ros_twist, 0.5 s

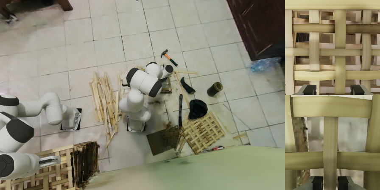R 341 -529 95, 7 13 -99, -100 -4 -7, 17. L -335 112 706, -14 11 -98, -24 96 14, 40. Camera -204 -366 1538, 26 0 -97, 2 -100 0

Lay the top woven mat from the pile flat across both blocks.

right_twist: {linear: {x: -0.001, y: 0.000, z: -0.046}, angular: {x: 0.00, y: 0.00, z: 0.00}}
right_gripper: {position: 0.000}
left_twist: {linear: {x: 0.000, y: 0.000, z: 0.000}, angular: {x: 0.00, y: 0.00, z: 0.00}}
left_gripper: {position: 0.042}
